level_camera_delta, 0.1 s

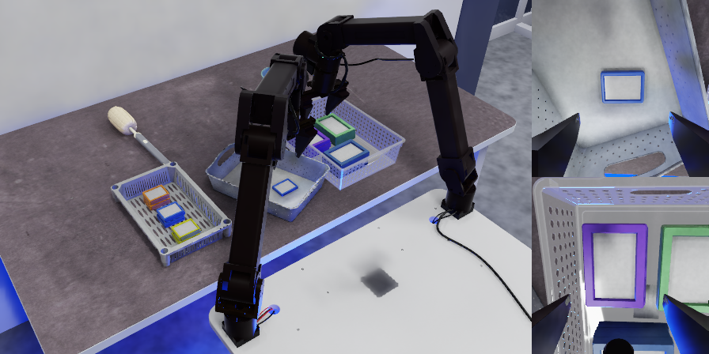R 130 850 1279, -14 99 5, 82 9 57, 77. L 48 863 1108, 0 100 -2, 79 1 62, 74. Camera 955, 0 64 77, 100 0 0

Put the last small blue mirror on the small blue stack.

R521478499501499494499 L500531500500500500501
